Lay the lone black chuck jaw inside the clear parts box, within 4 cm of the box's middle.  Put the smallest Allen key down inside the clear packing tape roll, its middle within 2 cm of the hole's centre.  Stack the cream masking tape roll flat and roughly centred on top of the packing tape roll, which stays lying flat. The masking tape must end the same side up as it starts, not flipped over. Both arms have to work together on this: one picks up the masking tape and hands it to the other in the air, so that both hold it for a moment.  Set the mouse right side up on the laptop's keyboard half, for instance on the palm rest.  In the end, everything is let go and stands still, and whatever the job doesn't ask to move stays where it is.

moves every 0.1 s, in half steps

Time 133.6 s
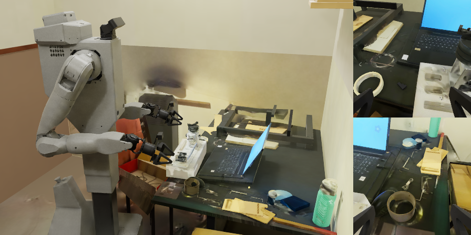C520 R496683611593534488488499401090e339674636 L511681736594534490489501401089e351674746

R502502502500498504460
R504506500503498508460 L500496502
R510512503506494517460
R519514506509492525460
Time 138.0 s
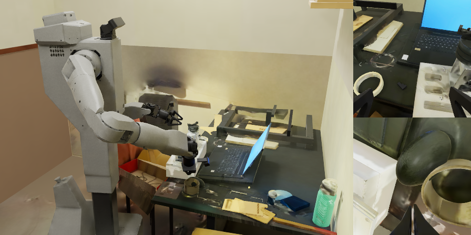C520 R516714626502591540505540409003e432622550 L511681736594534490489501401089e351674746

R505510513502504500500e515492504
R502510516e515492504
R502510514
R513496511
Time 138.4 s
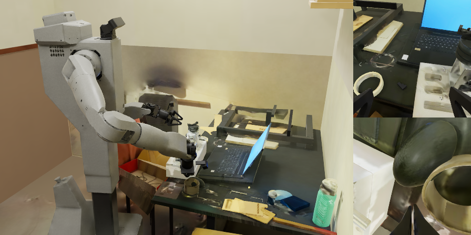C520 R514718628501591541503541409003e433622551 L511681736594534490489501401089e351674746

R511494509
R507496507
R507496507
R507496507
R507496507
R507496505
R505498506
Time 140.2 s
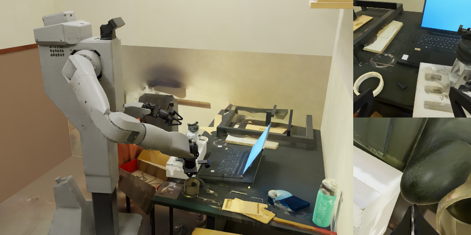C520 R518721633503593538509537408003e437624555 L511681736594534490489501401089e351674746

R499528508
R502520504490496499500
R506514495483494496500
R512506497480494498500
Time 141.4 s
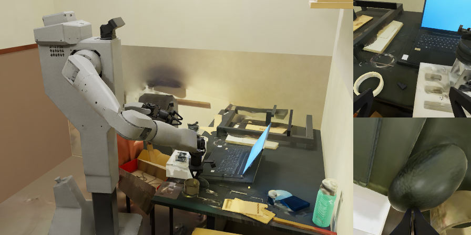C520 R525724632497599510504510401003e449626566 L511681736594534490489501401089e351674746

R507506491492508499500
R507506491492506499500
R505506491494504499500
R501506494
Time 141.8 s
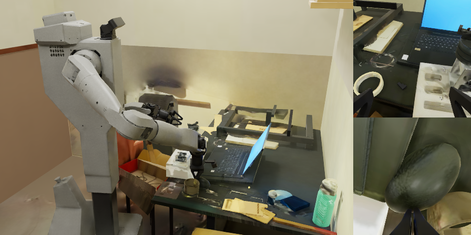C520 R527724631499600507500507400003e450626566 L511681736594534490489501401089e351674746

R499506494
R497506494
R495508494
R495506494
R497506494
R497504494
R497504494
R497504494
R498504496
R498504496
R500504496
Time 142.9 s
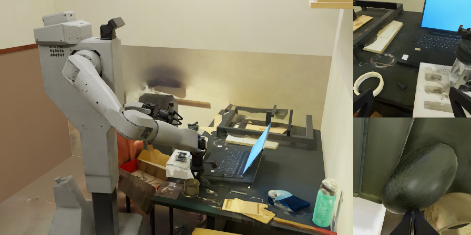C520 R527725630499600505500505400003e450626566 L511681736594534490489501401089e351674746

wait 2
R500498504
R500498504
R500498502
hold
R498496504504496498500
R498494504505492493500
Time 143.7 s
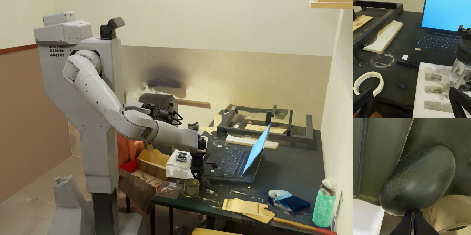C520 R527725630501600506502506400003e449626566 L511681736594534490489501401089e351674746

R497488508513484489500
R494486505516478484500
R494488501516474484500
R494490501517472486500
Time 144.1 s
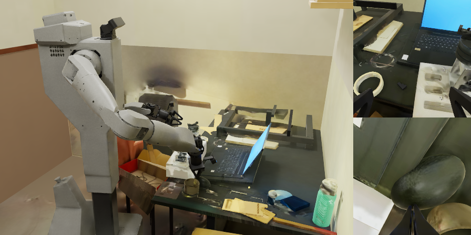C520 R528722633511598519520516403003e446624561 L511681736594534490489501401089e351674746

R495496507515468490500
R495502509513466493500
R497504508511466493500
R505498510511466491500
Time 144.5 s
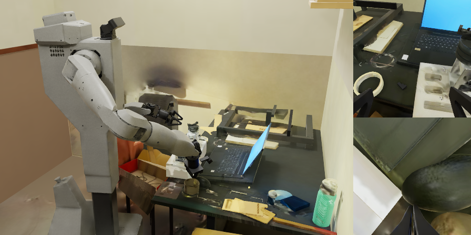C520 R524725635508595532545525414003e444623559 L511681736594534490489501401089e351674746

R513494509511468491500e502500504
R513494511511468491500e503508508
R505508511506472497500
R493524509498474504500
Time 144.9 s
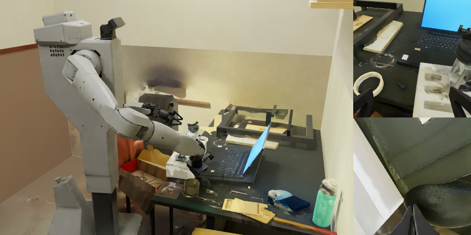C520 R527724636505592538564527428003e446622561 L511681736594534490489501401089e351674746

R504518502498482504500
R520504498500490502500e508518519
R533494486502496502500e502522514
R526500481
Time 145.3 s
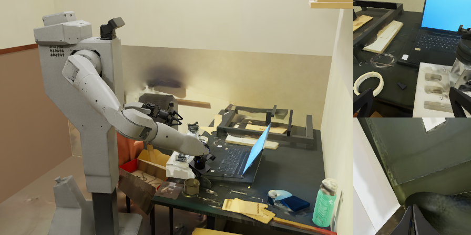C520 R531724637499592540569530434003e449624565 L511681736594534490489501401089e351674746

R513512474501500506500
R522504478500500504500
R527506469498500504500e507510513
R529506471e506514515
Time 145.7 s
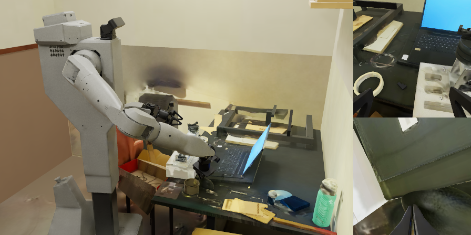C520 R534724632496591542568533435003e451624566 L511681736594534490489501401089e351674746

R514500478496510500500
R504488485496518496500
R495480490495522492500
R487472489495526492500
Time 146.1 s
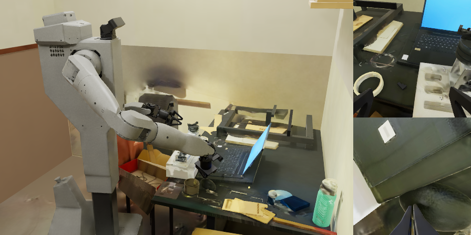C520 R539720629507592538560526425003e447626564 L511681736594534490489501401089e351674746

R485478490493528493540
R485486494495530494540
R487496495496532496540e474504481
R488502499496534496523e482498486
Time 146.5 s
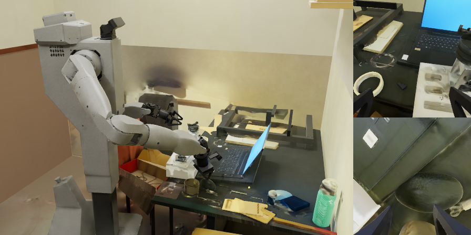C520 R537719627519594529541520411053e439629560 L511681736594534490489501401089e351674746

R496498498496534496511
R512482501499534492500
R510488499497534492500
R500500500495536494500
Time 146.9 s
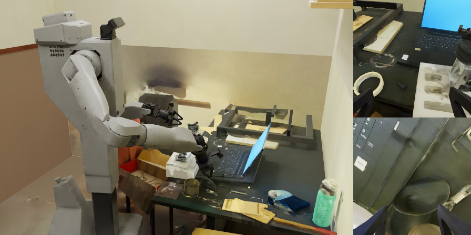C520 R542713625533593519517514402059e437631560 L511681736594534490489501401089e351674746

R494506501495536494500e492508501
R492506505498534496500e496506502
R502494502497534494500
R514486498495536490500
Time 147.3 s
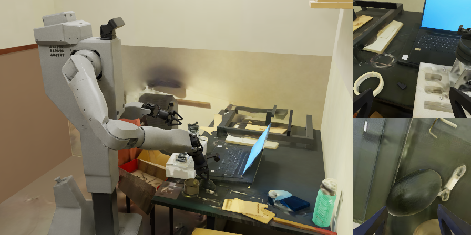C520 R541716623539592505490509401059e435634560 L511681736594534490489501401089e351674746

R511488505497536492500
R505494510497534494500
R501502508497532494500
R499508506497532494500
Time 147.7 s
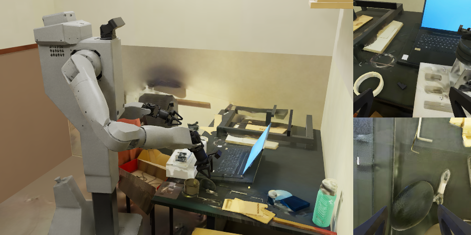C520 R544712622545589492469507405059e436637563 L511681736594534490489501401089e351674746

R499510506498526496500e521492510
R503510508500520496500e544458499
R510500499498514496500
R529474491499512492500
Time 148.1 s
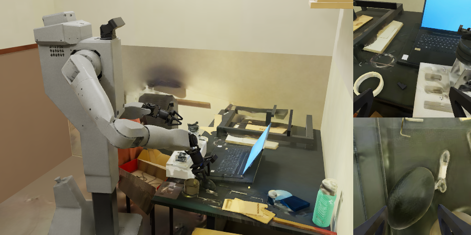C520 R541717624543589484454506411059e441634565 L511681736594534490489501401089e351674746

R526476495499506494500
R506494499
hold
R496506500
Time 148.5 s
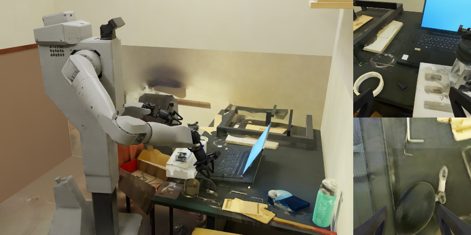C520 R545714623546587482453507412059e443631565 L511681736594534490489501401089e351674746

R498502500
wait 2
R498502502504502502500
R500504500508504503500
R499512494515508508500
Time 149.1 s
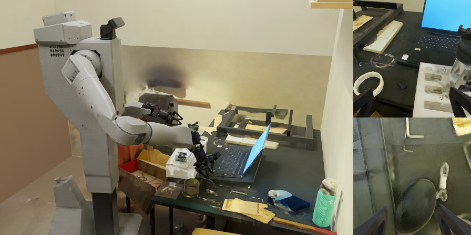C520 R545715623543589485450509414059e443632565 L511681736594534490489501401089e351674746

R503516490521512510500
R503518488523514512500
R499522488526516513500
R499524488523514512500
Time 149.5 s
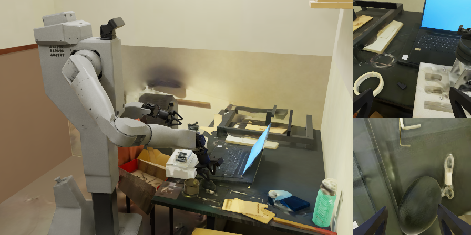C520 R546718622535594498441520422059e442634565 L511681736594534490489501401089e351674746

R499524488517510508500
R497522494509506505500e481534514
R498520500504502504500e482540518
R491530507
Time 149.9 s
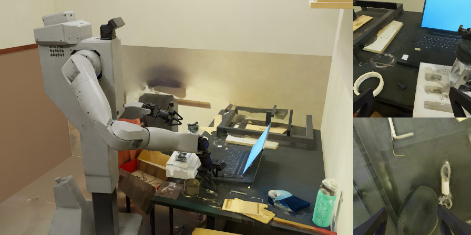C520 R547720619534594502437524426059e439638566 L511681736594534490489501401089e351674746

R486532516
R493518511
R500510504e489522513
R500514504e488528517
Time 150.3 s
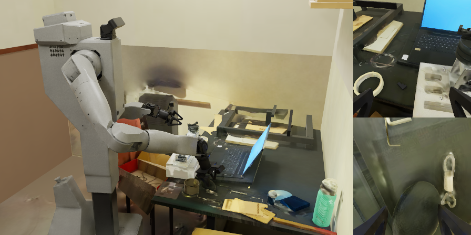C520 R546723621532595502437523426059e438641568 L511681736594534490489501401089e351674746

R497514506
R487524509
R493518507
R500508502500500500495
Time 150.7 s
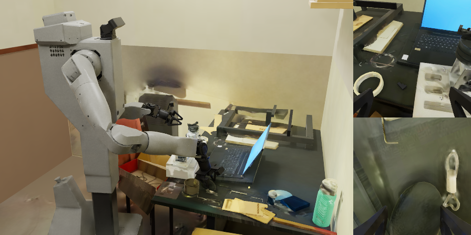C520 R546726622532595502437523426059e437643570 L511681736594534490489501401089e351674746

R498502500500500500495e493510507
R498500500502500500492e492510505
R496504504502500502492
R496504502500498502492
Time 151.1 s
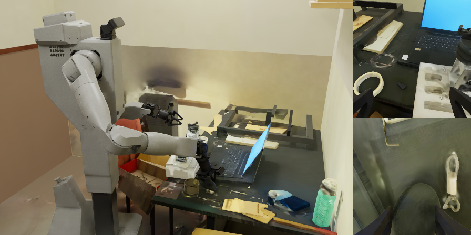C520 R546726622532595503437524426046e437644571 L511681736594534490489501401089e351674746

R498502504500498500492
R498502502500500500492
R498502502500500500495
R498502502500500500495
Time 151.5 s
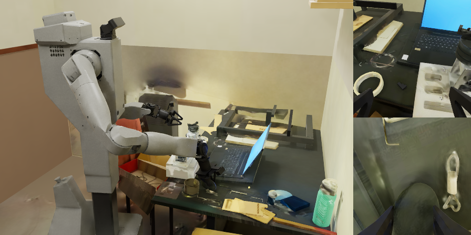C520 R546726622532595503437524426044e437644571 L511681736594534490489501401089e351674746

R496502502500500502506
R496502504
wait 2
R500492502500496500500
R504482500500494500500
R506470495500492500500
R508462497500490500500
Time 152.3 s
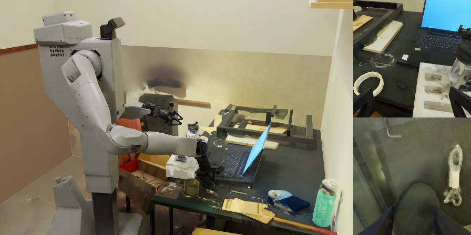C520 R545725623530595504440522423044e437644571 L511681736594534490489501401089e351674746

R511464493500492498500e495496492
R513468491e496502496
R506486497
hold
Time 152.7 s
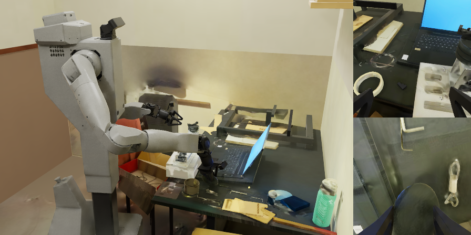C520 R548718622532595505442524422044e437643570 L511681736594534490489501401089e351674746

R496502500
hold
hold
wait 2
R505488508
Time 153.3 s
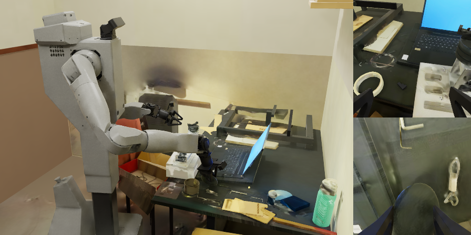C520 R548719622532595505442523422044e437643570 L511681736594534490489501401089e351674746

R509480513500496500500
R515468529500492498500
R518462540500492498500
R526460557499486494500
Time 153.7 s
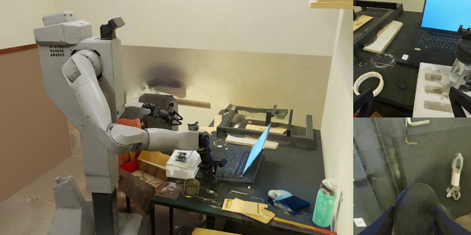C520 R548716626530595504445521419044e439643571 L511681736594534490489501401089e351674746

R527466565499480492500
R522480570497476492500
R516492573497474494500
R518496574497474494500
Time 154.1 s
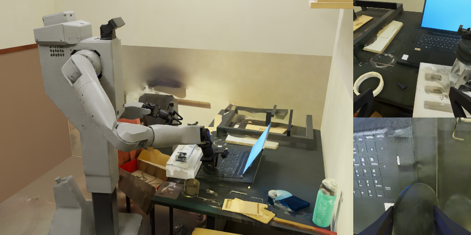C520 R551713640533594508461522411044e444643576 L511681736594534490489501401089e351674746

R520494574497474492500
R519494566497476492500
R516496559497480494500
R514496535498488496500
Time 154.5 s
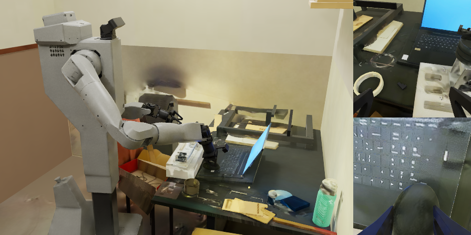C520 R554713652535593512477521405044e449643582 L511681736594534490489501401089e351674746

R513498523498492498500
R510502521500492498500
R510504517500492496500
R508506515498494498500e517486504
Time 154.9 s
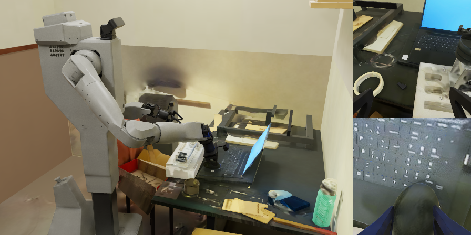C520 R555715656536593513483520404044e451643584 L511681736594534490489501401089e351674746

R505512511498496498500e517484504
R513504511
R513496507
R510502501
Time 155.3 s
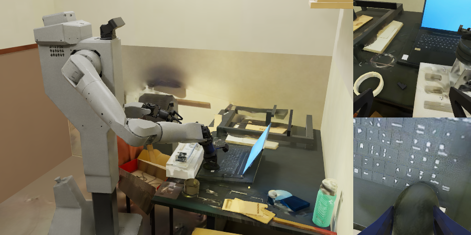C520 R555717658535593513485520403044e453641585 L511681736594534490489501401089e351674746

R506508499500500498500
R506510499
R502512502e508490499
R502512500e510490501
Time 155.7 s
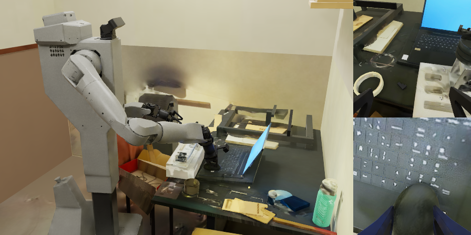C520 R556717658537592513485520403044e453641585 L511681736594534490489501401089e351674746

R504510500500500500532
R502504498500500500532
R502502500500500500520
hold
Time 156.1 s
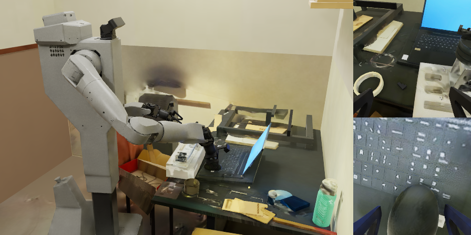C520 R557718658537592513485520403074e454640585 L511681736594534490489501401089e351674746

hold
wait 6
R500490498 L498502502500502504500
R496480498 L494504505503504508500
R491460495 L485506514506512515500
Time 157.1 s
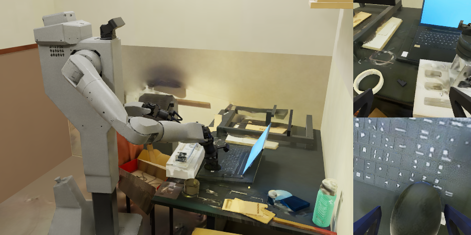C520 R555716659536592514486520403074e454639585 L510682736592538488486501401089e352674749

R491444491 L478506518507516523500
R493444473500496498500 L473508527511518527500
R496446464499494494500 L470510523511522529500
R499458450497492494500 L470510523509522529500
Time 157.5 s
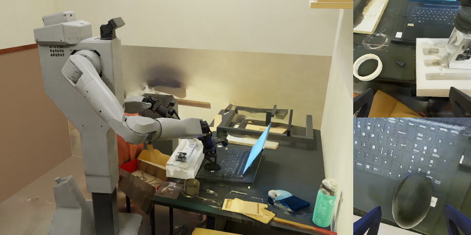C520 R553707655537592515489520403074e452636578 L504685740580557479473502404089e354673763

R498468444497490494500 L473508525511520529500
R499478434495486492500 L482506516508516521500e528484588
R500484426495484490500 L491502513505512513500e526484574
R499490420495484490500 L497502510505510510500
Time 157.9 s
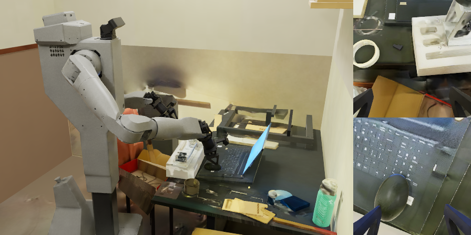C520 R553703643540590518501519402074e448631569 L500687743568569474463502407089e358670779

R499492418495486490500 L499504508505508510500
R499490418495486490500 L501504508505506508500e542452624
R499490420495484490500 L501506510507508509500e548446626
R499488420495484490500 L503510514509510511461e553444617
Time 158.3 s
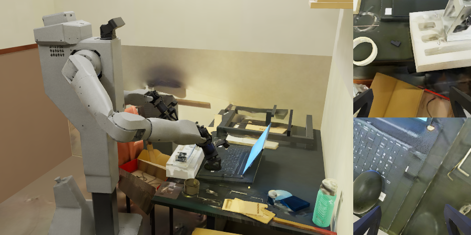C520 R553701629544587521514516402074e442626560 L499687744563572472459501409082e364663795

R499488420495484492500 L505512511507512511461e558446606
R500488422495484492500 L513512513509512511476e565446598
R502488421495486490500 L518514516509512511500e570446587
R503490417495486490500 L528516515509514509500e579450578
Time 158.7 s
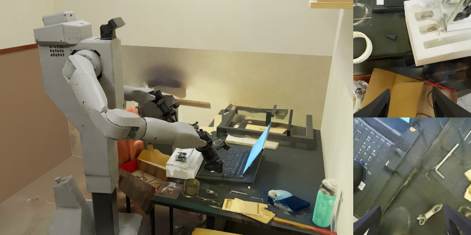C520 R553700615546585526528513405074e437620553 L500691745555578470452500412049e375655811

R503490415495486490500 L538520516511514509500
R505488415495486489500 L554524516511516509500
R505486417495486489500 L568526513509518509500e614454550
R503488419495486490500 L574530512511518509500e624448547
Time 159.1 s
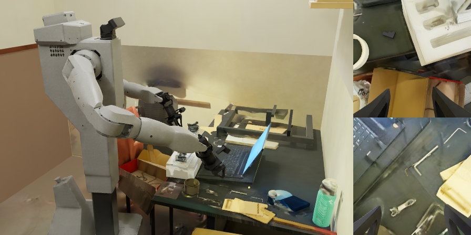C520 R553698601548583529540509409074e432615547 L508698746545584470443501418049e392648820

R503488419495486490500 L583528519513520509500e629446540
R504488429495488490500 L591532518513522511500e636452528
R503488439497492492500 L597540520513524513500e642454515
R504490459497494494500 L603542521515524512500e644456507
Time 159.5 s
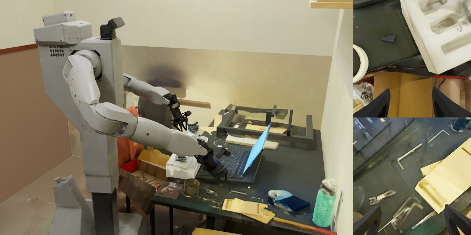C520 R553697588550581531548504412074e429611544 L515703745537587469436500423049e406643824

R501494472498496496500 L609544524517526512500e649456498
R502496478500496496500 L611544526517526512500e646460492
R500496480500494496500 L611546524517526512500e645462484
R502496478 L609548522515524512500e639468479
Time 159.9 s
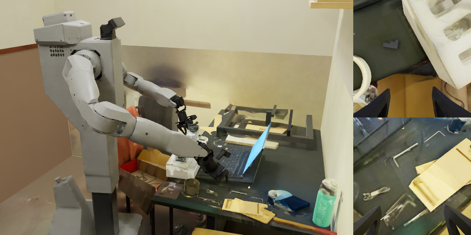C520 R553696585550580533552503414074e428610543 L522709745530590469430499429049e418641823

R502496478498496496500e492506497 L605548519515522512500e632472472
R501494476498496496500e490506497 L596546516515520510500e620476471
R501494476500496496500 L588540511513516509500e607480470
R493506477 L577534504511514505500e592482472
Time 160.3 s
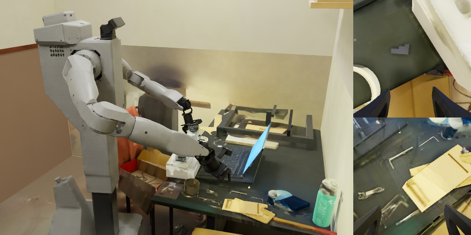C520 R555693581552579534554500416074e428610543 L529714747525593471425499433049e428639821

R496506480500498498500 L564528499506510503500e576486474
R499500488 L554520496504508502500e560490477
R499500494 L542510495e542494481
R498502496 L528496495
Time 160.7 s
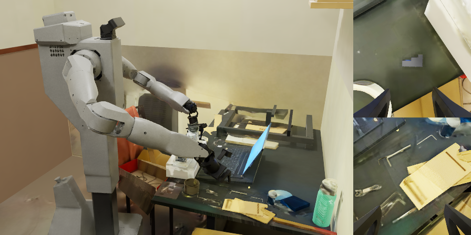C520 R554694579552578534555500416074e427610543 L537721747521594474422499437049e438638818

L513498493
L507510491
L505512489
L503512490e518492496
